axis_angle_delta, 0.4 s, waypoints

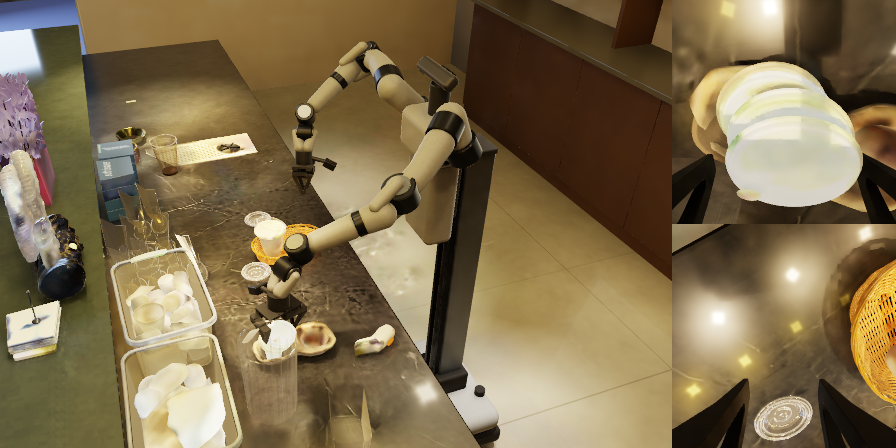R 307 -297 125, 11 24 -97, 41 87 26, 44. L 559 299 85, 3 1 -100, -93 -36 -3, 88. Camera 831 1502 1261, -28 -78 -56, -94 34 0

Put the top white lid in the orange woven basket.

right position: 0.0 0.0 0.0; rotation: -0.14 -0.87 0.47 0.1; gripper: 4.5
left position: -0.2 -0.2 0.4; rotation: -0.14 0.92 0.38 0.1; gripper: 9.0
